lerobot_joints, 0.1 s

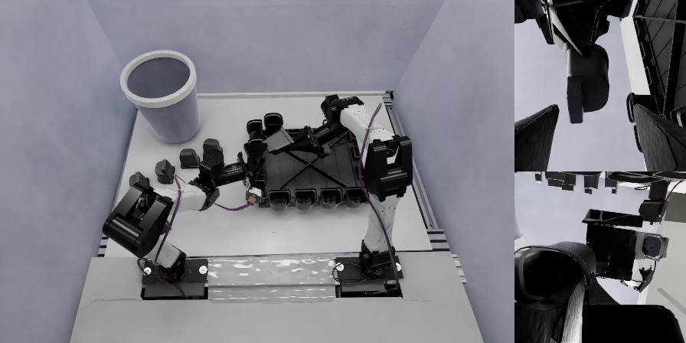R joints 12 119 100 -75 -60 80, 343 -63 201, -22 83 -52, -95 -29 -7, 5. L joints -32 88 32 48 39 92, 320 19 199, 33 -94 -10, -8 8 -99, 76. Camera -169 45 960, 49 0 -87, -2 -100 -1
{"right_j1.pos": 12.1, "right_j2.pos": 119.1, "right_j3.pos": 99.8, "right_j4.pos": -74.6, "right_j5.pos": -59.6, "right_j6.pos": 80.0, "right_grip.pos": 5, "left_j1.pos": -31.7, "left_j2.pos": 88.0, "left_j3.pos": 31.8, "left_j4.pos": 48.5, "left_j5.pos": 39.4, "left_j6.pos": 92.5, "left_grip.pos": 88}

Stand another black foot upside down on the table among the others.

{"right_j1.pos": 12.8, "right_j2.pos": 117.9, "right_j3.pos": 98.3, "right_j4.pos": -76.7, "right_j5.pos": -62.4, "right_j6.pos": 80.6, "right_grip.pos": 0, "left_j1.pos": -33.9, "left_j2.pos": 92.2, "left_j3.pos": 36.5, "left_j4.pos": 51.1, "left_j5.pos": 36.9, "left_j6.pos": 92.0, "left_grip.pos": 88}
